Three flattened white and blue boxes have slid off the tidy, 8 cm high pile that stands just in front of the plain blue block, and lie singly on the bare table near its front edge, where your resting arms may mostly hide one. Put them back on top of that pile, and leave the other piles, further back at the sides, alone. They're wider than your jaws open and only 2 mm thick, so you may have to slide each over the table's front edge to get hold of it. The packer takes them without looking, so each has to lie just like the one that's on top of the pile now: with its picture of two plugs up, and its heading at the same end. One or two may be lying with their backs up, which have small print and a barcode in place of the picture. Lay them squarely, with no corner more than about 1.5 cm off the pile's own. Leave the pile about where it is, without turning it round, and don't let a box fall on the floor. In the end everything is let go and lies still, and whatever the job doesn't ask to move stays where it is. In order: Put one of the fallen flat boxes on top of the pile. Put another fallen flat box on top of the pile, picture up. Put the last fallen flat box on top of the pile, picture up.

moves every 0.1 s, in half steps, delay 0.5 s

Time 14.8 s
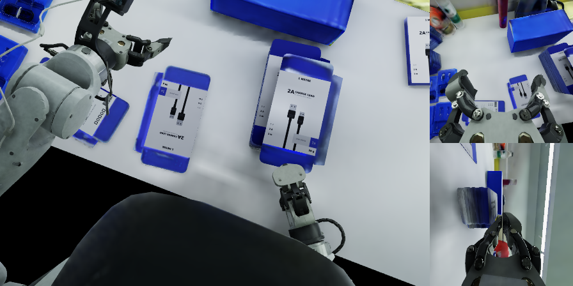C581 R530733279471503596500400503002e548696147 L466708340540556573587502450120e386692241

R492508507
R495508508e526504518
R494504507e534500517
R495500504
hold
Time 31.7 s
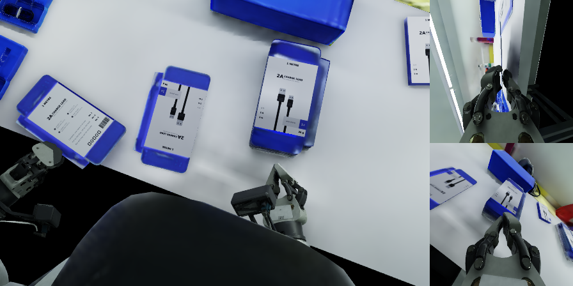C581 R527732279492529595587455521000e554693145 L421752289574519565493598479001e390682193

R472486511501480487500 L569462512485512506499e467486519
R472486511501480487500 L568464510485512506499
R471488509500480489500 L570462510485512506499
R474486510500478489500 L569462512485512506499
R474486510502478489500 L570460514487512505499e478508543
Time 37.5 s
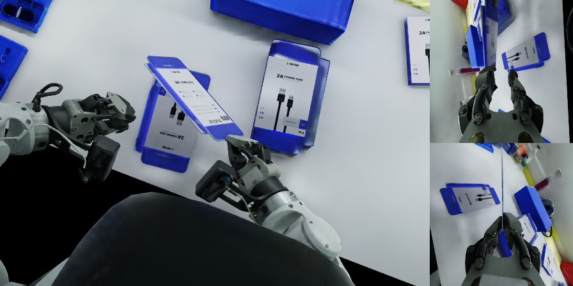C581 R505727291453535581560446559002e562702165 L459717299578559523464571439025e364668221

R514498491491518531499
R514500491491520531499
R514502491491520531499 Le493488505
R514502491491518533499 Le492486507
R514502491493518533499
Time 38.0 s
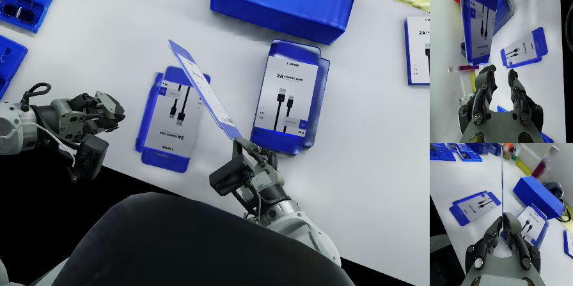C581 R508724289458530586582472550002e554702158 L456718299577559523464571439025e362664220

R515504490493518533499
R513506489491516533499
R515508490491516533499
R515508490493516533499
R515510488493516533499
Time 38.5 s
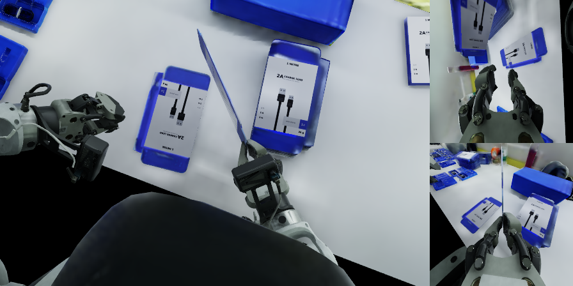C581 R511723288464525590593501537002e546700153 L456718299577559523464570439025e361663221

R513512489494516534499
R514512491494516534499
R512514491494516534499
R511512489496516534499
R511514489496514534499
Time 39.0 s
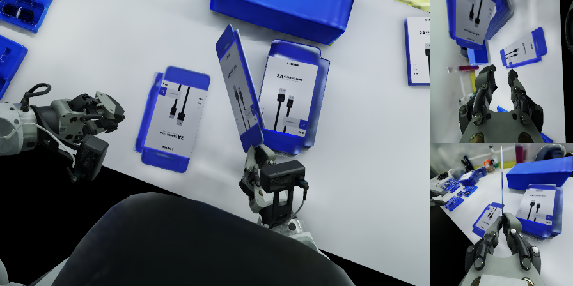C581 R514723286470520593593528524002e540698149 L456718299577559523464570439025e361663221

R511514489496514534499
R514514491498514535499
R511514489498512535499
R511516489498512535499
R510516492498512535499 Le495490504
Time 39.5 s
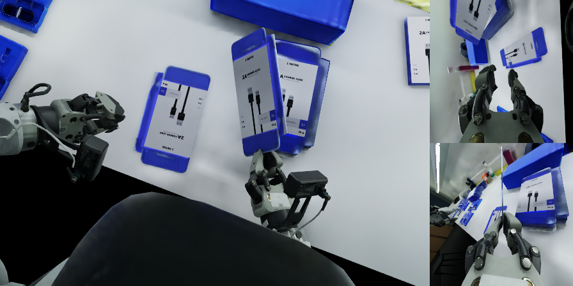C581 R518724284478515596580560509002e531695146 L456718299577559523464570439025e361663221

R508520493498512535499 Le495490504
R508518493498512535499
R507518491499512537499
R507518491501510536499
R505520492501510536499
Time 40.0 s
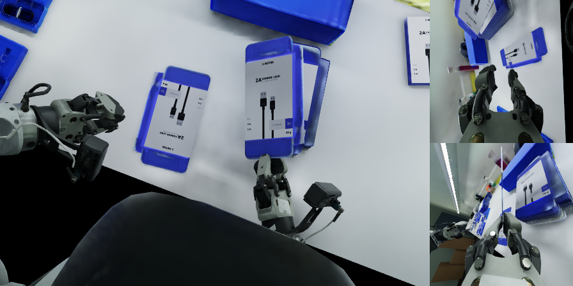C581 R521726282486510598557582500002e526694145 L456718299577559523464570439025e361663221

R506520493502510533499
R507520495502508533499
R507524502502506527499
R505522507503504518499
R503518507501502513499
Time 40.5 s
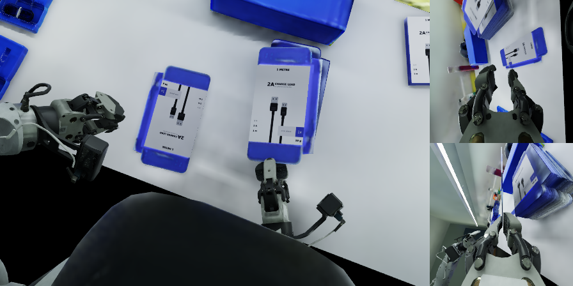C581 R523728281493505600530595497002e521693146 L456718299577559523464570439025e360662222

R503514507500502506499
R501512508500502504499
R501514508
R502512510
R501510508
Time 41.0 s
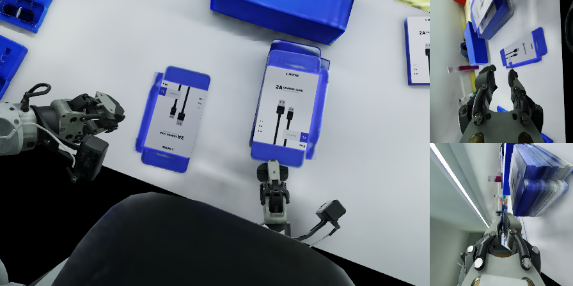C581 R525733281499502600503600498002e519694148 L456718299577559523464570439025e360662222

R500506504
R500504500
hold
hold
hold
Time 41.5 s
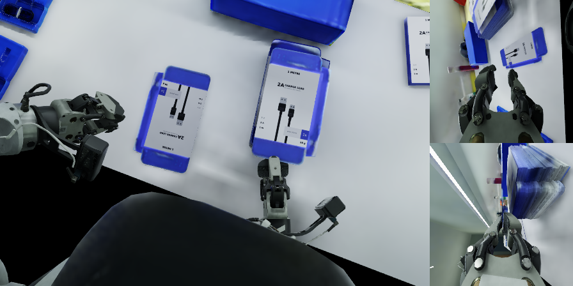C581 R526735283500502600500600498002e519696151 L456718299577559523464570439025e360662222

hold
R496512506501500502499
R495522510
R497524510
R500520504
R501512502500500500517
R500506500500500500517
R500500500500500500514
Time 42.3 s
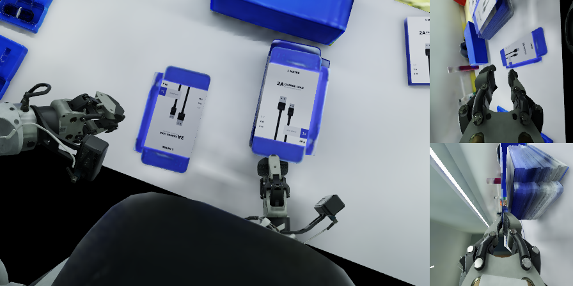C581 R526737284500501600500600499002e520697152 L456718299577559523464570439025e360662222

hold
hold
hold
hold
R498502488496500501500
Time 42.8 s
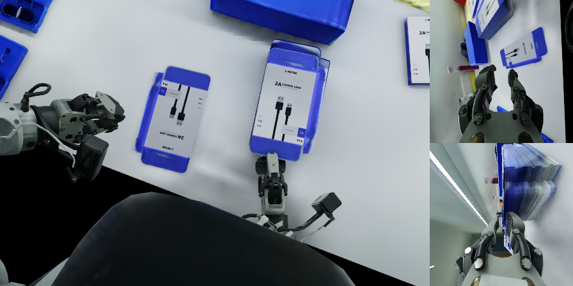C581 R526740285500501600499600499016e520698154 L456718299577559523464570439025e360662222

R495502476494500500500
R495500474495500491500
R497500480493500481500
R502500489494498472482
R503498492494498468482
R505498496496498467492
R505496496496496467500
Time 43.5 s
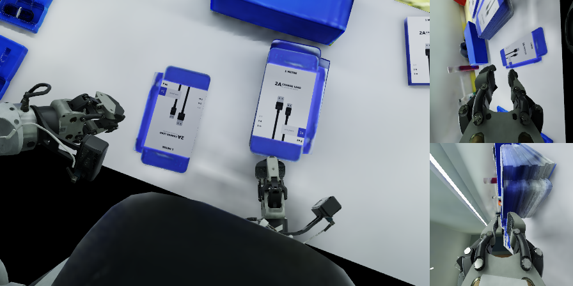C581 R525741282500504600500600496018e520697152 L456718299577559523464570439025e360662222

R505498496495496465500
R507496495495496465500
R506498498494496468500
R504496499496496467500
R502496510498494473500
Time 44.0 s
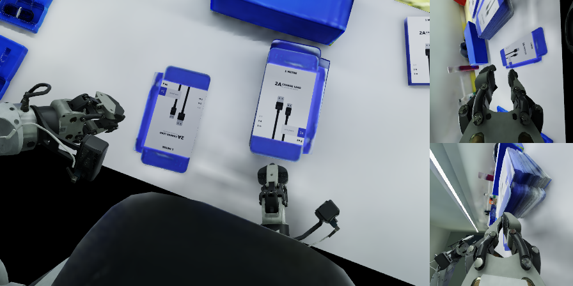C581 R526741280500509600527596491000e520695149 L456718299577559523464570439025e360662222

R501498519499492479500
R504496528502490482500
R503498531502490482500
R504500528501492485500e509516522
R503500525501494487500
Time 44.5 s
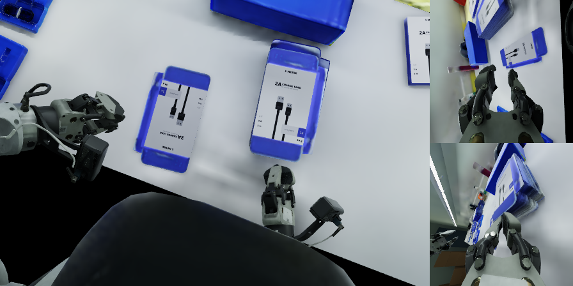C581 R528741280500513599555583489000e522694148 L456718299577559523464570439025e360662222

R499496498497494480500
R495494474490494474500
R488478464487494473500
R487464466487494473500
R490452478487492473500
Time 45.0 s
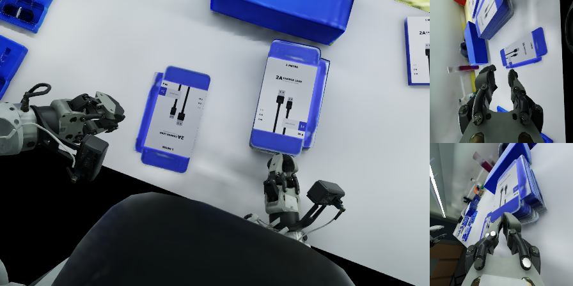C581 R529741286495513599568573493000e525697150 L456718299577559523464570439025e360662222

R492450486487492473500
R493466494494494485500
R493486498
hold
hold
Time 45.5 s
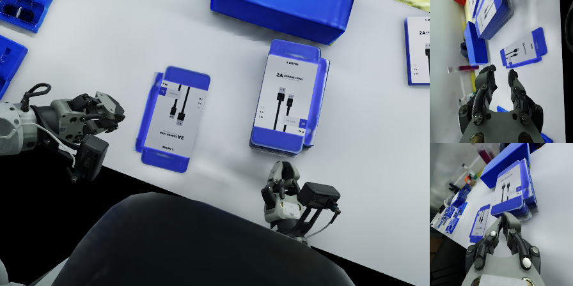C581 R529736280495524597584554491000e526694145 L456718299577559523464570439025e360662222

hold
L511512513493496498475
L524524525486494497475
L533534537481494496486
L540540545480494497500
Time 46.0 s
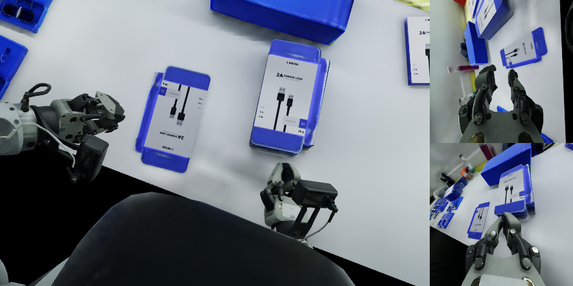C581 R528731279494529596588546491000e527692142 L456718299577559523464570439025e361662222

L531530537485496499500e515524567
L534528538484496497500e519520566
L535538542480494499500
L540540545480492499500
L545536545482492498500e542536561
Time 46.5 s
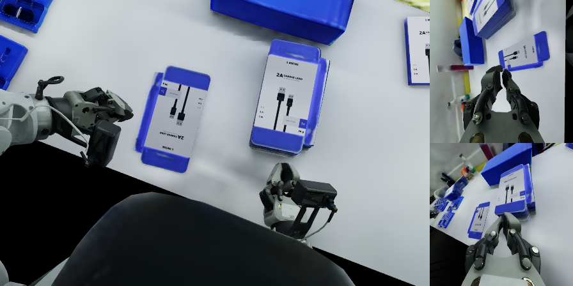C581 R528731279494529596588546492000e527692142 L461723303577560519468564430000e363668230

L546538547480492497500e543526567
L539538545481494501500
L540538545481494501500
L546538547480492499500e554522559
L543538546480492499500e549510563
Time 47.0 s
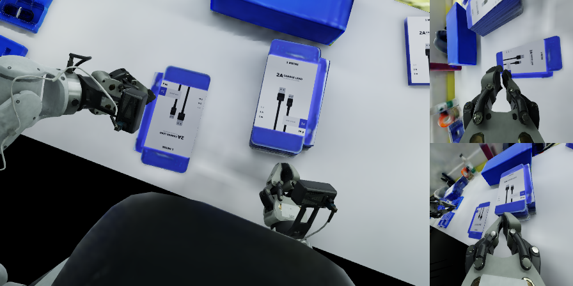C581 R528731279494529596588546492000e527692142 L470733312577562513473551418000e371677244

L539540545482492503500
L542542544479492501500
L540534538481494501500e554502552
L529532532485494501500e541490551
L519534527491496504500
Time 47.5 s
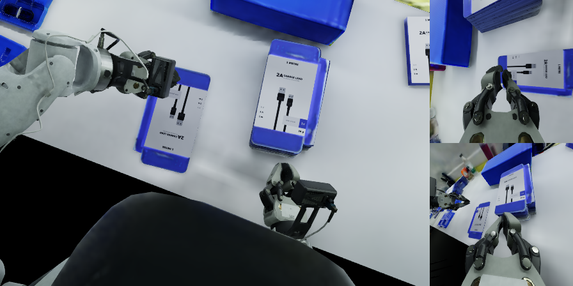C581 R528731279494529596588546492000e527692142 L480742323577563507479535409000e383684258

L518532519490496502500
L515518511492498501500
L509516507494498500500e510482526
L507518506e504478526
L498522505497500503500
